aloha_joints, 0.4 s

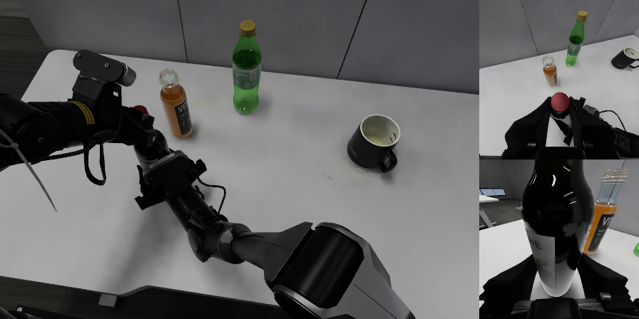R joints 62 139 -79 25 -42 -16, 342 194 72, 69 69 -24, 71 -71 -1, 61. L joints -21 73 -51 2 29 -3, 338 192 227, 65 -22 -73, -30 -95 2, 29. Camera 21 -29 689, 50 8 -86, 16 -99 0
[-0.363, 1.266, -0.894, 0.028, 0.499, -0.055, 0.30, 1.081, 2.429, -1.376, 0.431, -0.735, -0.279, 0.62]

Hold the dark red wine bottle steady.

[-0.540, 1.301, -0.918, 0.580, 0.621, -0.826, 0.00, 1.170, 2.462, -1.453, 0.791, -0.786, -0.515, 0.20]
